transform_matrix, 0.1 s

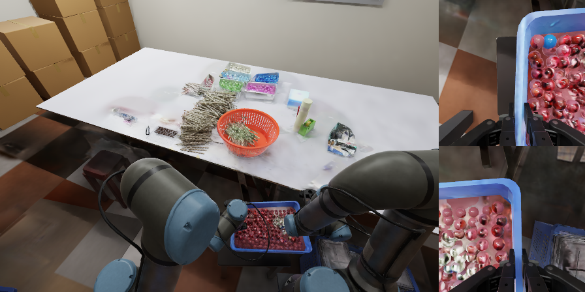R 327 -410 628, 9 0 -100, 2 -100 0, 11. L 275 -54 624, 17 1 -99, 1 -100 -1, 16. Camera -109 -2 1603, 70 2 -72, 4 -100 0
right matrix: 0.996 0.022 0.090 0.327 0.022 -1.000 -0.003 -0.410 0.090 0.005 -0.996 0.628; gripper: 0.011
left matrix: 0.986 0.014 0.168 0.275 0.013 -1.000 0.008 -0.054 0.168 -0.006 -0.986 0.624; gripper: 0.016

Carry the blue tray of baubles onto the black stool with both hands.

right matrix: 0.996 0.031 0.085 0.329 0.031 -1.000 0.004 -0.407 0.085 -0.002 -0.996 0.616; gripper: 0.000
left matrix: 0.986 0.024 0.167 0.276 0.023 -1.000 0.010 -0.051 0.168 -0.006 -0.986 0.613; gripper: 0.000
